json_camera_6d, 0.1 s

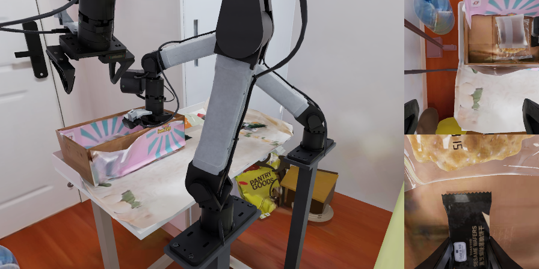R -154 12 910, -6 95 32, -71 -26 65, 32. L -226 -108 573, -31 71 63, 67 -30 67, 98. Camera 401, -1 -92 -40
{"right": {"position": [-0.154, 0.012, 0.910], "rotation": [-0.700, 0.187, -0.689, -0.712, -0.260, 0.653], "gripper": 0.032}, "left": {"position": [-0.226, -0.108, 0.573], "rotation": [-0.670, -0.637, 0.382, 0.673, -0.304, 0.674], "gripper": 0.098}}

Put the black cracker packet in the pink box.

{"right": {"position": [-0.158, 0.013, 0.907], "rotation": [-0.693, 0.183, -0.697, -0.718, -0.266, 0.643], "gripper": 0.027}, "left": {"position": [-0.226, -0.108, 0.573], "rotation": [-0.669, -0.637, 0.382, 0.673, -0.303, 0.675], "gripper": 0.098}}
